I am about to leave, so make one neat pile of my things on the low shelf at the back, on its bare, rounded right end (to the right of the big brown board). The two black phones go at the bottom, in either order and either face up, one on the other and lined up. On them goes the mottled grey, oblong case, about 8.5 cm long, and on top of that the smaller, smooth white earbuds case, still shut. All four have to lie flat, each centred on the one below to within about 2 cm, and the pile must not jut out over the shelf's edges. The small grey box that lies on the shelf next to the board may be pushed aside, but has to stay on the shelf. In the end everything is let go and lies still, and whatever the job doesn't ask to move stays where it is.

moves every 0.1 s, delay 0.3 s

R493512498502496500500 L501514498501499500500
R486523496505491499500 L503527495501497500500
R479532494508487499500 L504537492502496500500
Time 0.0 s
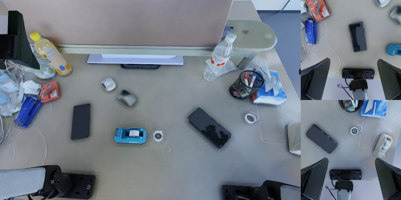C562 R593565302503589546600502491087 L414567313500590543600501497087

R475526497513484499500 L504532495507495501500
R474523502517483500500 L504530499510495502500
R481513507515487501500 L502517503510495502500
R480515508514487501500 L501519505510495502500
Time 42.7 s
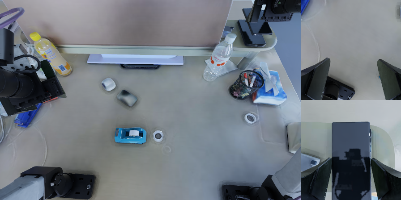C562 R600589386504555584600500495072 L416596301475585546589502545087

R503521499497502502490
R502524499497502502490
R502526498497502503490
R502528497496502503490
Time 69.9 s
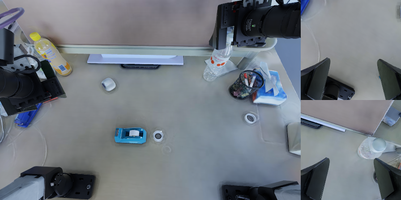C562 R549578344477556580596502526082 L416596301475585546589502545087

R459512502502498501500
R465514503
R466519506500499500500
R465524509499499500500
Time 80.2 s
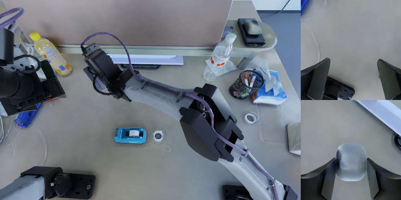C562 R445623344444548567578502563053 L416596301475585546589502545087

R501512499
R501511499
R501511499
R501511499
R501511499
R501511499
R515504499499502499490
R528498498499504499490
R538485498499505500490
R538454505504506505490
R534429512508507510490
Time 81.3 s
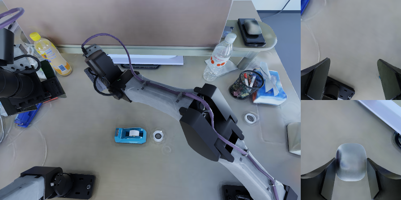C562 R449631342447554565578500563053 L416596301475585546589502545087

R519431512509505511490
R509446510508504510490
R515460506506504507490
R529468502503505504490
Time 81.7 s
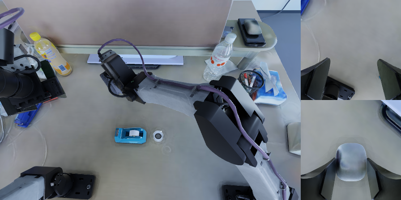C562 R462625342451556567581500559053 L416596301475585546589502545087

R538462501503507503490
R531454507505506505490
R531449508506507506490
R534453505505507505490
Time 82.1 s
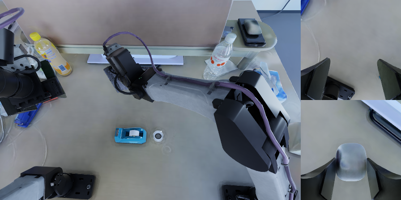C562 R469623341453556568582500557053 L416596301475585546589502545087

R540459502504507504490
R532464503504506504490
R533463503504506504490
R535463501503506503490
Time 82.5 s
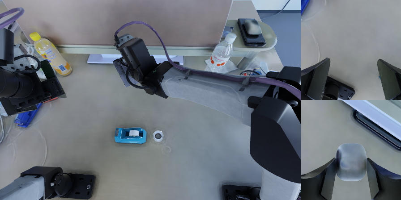C562 R479614343455553572585501552053 L416596301475585546589502545087

R541462499503507503490
R534465500503506503490
R535467498502505502490
R536470495501505501490
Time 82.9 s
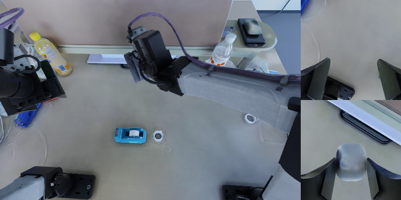C562 R490607344459552575588501547053 L416596301475585546589502545087

R543472493500505500490
R536474494500504501490
R536473493501504501490
R536474491501504501490
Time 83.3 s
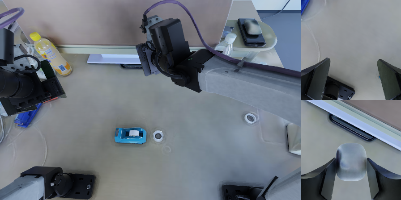C562 R500600344463550578591501542053 L416596301475585546589502545087

R541475489500504500490
R534476492500503500490
R535475492501503500490
R536477490500502499490
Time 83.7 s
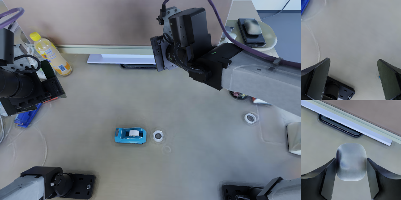C562 R512594344467550580593502536053 L416596301475585546589502545087

R541477488500503499490
R535479490
R535480490500502499490
R536482490500502499490
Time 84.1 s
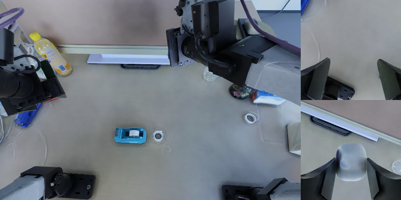C562 R523588344471550582595503531053 L416596301475585546589502545087

R542481490499503499490
R534483491
R533482492500502499490
R534482493500501499490
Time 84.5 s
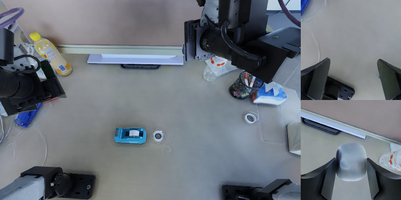C562 R535584344476550583596503526053 L416596301475585546589502545087

R540480494501502499490
R534478495
R532476497503501500490
R531476500503501500490
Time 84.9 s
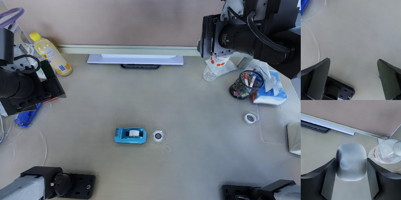C562 R547582344480552583598503521053 L416596301475585546589502545087

R537475503503502500490
R530473503504502500490
R529473508505501500490
R529477511504501500490
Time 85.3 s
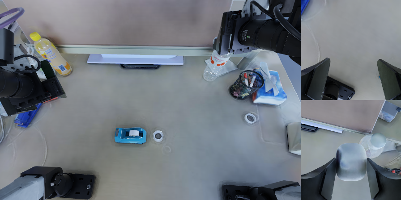C562 R559581345485553584599503516053 L416596301475585546589502545087

R534480516503501500490
R528486514
R525493517501501499490
R524496520501501499490
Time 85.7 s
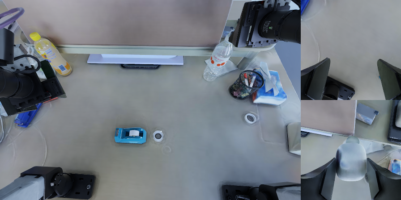C562 R570576348489550586599503511053 L416596301475585546589502545087

R529494526501502500490
R526492521
R524492523503502499490
R522493526503501499490
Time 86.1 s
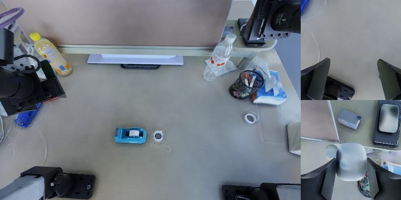C562 R580578354493551586600503506053 L416596301475585546589502545087

R525495533503502499490
R521495528503502499490
R521496528503503499490
R520495532504503499490
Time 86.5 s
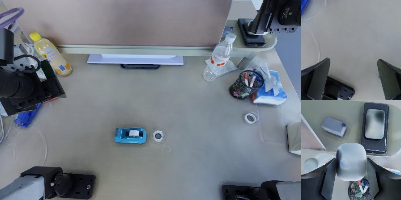C562 R588579362497552586600503502053 L416596301475585546589502545087

R523495539504504499490
R520496531504504499490
R519499531503505499490
R516498530503505499490
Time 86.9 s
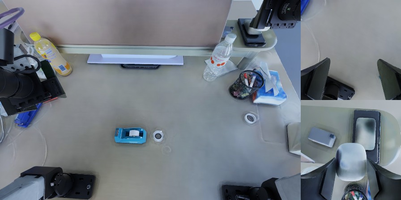C562 R594582372500552586600503498053 L416596301475585546589502545087

R516496533504506499490
R516500527502506499490
R515501520501506500490
R512503512501505500490
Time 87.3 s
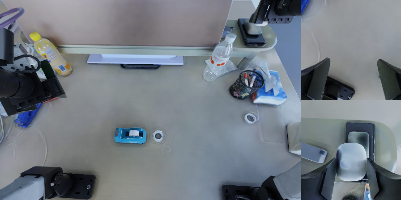C562 R598585382502551586600503496053 L416596301475585546589502545087

R510504505501504500490
R507504502501504500490
R506506502501503500490
R506507502501503500490
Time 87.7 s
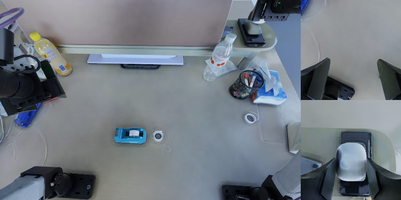C562 R600587386504550586600503494053 L416596301475585546589502545087

R506507502502503500490
R506506503502503500490
R506505502503503500490
R506499503503503499490
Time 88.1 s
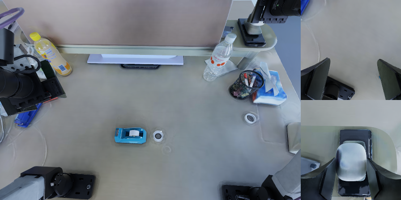C562 R600590386504552586600503494053 L416596301475585546589502545087

R506497503503503499490
R506497501502503500490
R506497501502503500490
R506497501502503500490
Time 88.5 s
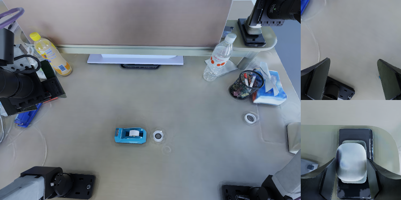C562 R600592386504551586600503493053 L416596301475585546589502545087

R506498501502503500490
R505497500
R504497500
R502498499
R501498499
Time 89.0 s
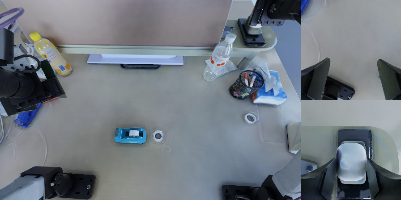C562 R601592387505550586600503492053 L416596301475585546589502545087

R500498499
R500498498
R500498498
R500498498
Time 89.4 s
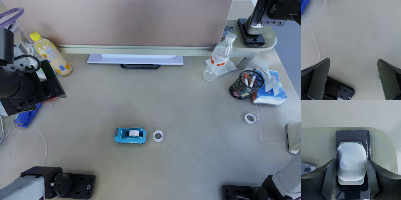C562 R602592387506549587600503491053 L416596301475585546589502545087

R500498498
R500498498
R499498498
R499498498
R499498499499500500534
R499498499499500500534
R499498499499500500525
R499498499
R499497500
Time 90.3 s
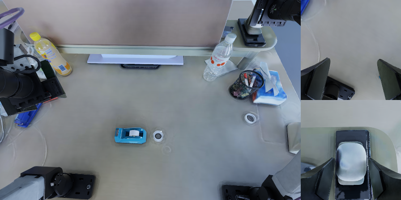C562 R602592387507550587599503491085 L416596301475585546589502545087

R499496501
R500495501
R500484502
R500474502
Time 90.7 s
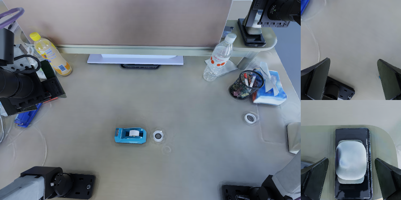C562 R602593386507551586599503490086 L416596301475585546589502545087

R500461500
R499460495
R499471486
R499483478496499500500
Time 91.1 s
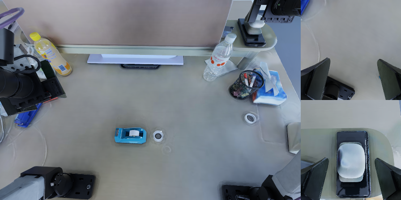C562 R602584387507548587599503490086 L416596301475585546589502545087

R499497466494499501500
R500499461496499500500
R500502461497499500500
R499504476
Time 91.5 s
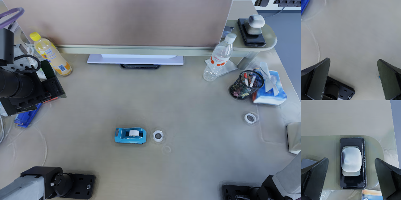C562 R602572382507547588599503490086 L416596301475585546589502545087

R499508485
R499513489499497500500
R499515488499497500500
R499509490501497499500
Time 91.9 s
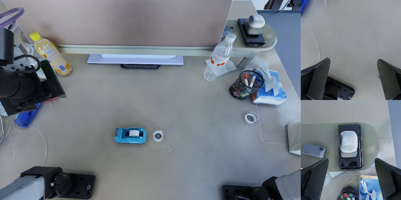C562 R602569371509549587599503488086 L416596301475585546589502545087

R498503493502496499500
R497501496503496499500
R497503497503496499500
R497506496502496500500
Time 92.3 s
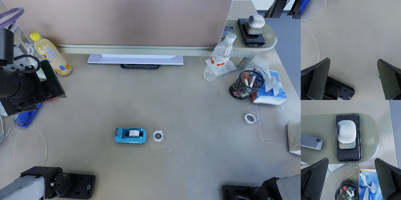C562 R603572365509552585599503487086 L416596301475585546589502545087

R497506496502496500500
R497505499502496500500
R497505502502496499500
R497505504502496499500
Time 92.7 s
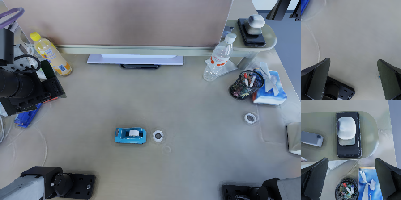C562 R603572362509551585599503487086 L416596301475585546589502545087

R497506505501496499500
R497506504501496500500
R497505504501496500500
R497505504501497500500
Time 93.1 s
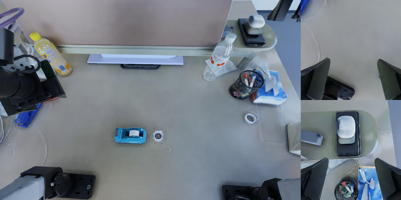C562 R603572361509551586599503488086 L416596301475585546589502545087

R498504503
R499502503
R500501502
hold
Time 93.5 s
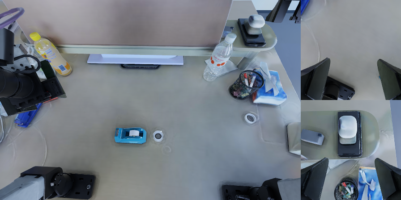C562 R602573362507550586599503490086 L416596301475585546589502545087

hold
R500502500
R500502500
R500502500
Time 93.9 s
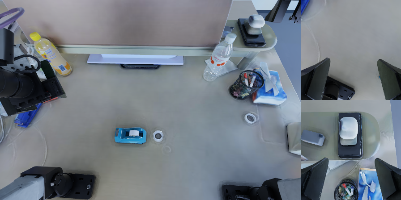C562 R602573363506549587600503491086 L416596301475585546589502545087

hold
hold
R501502500
hold
